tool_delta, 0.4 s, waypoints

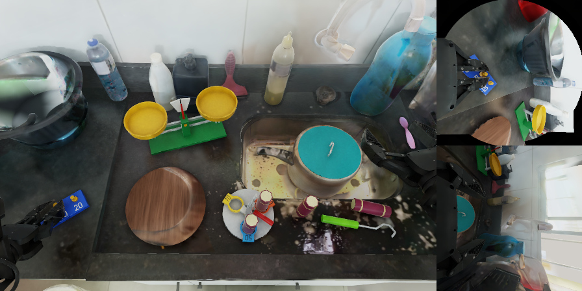R 378 493 342, -17 26 95, 98 -1 18, 108. L -413 661 202, 3 65 76, 100 0 -4, 18. Camera 691, 0 87 50, 100 0 0

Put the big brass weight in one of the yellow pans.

L509499494500500500491
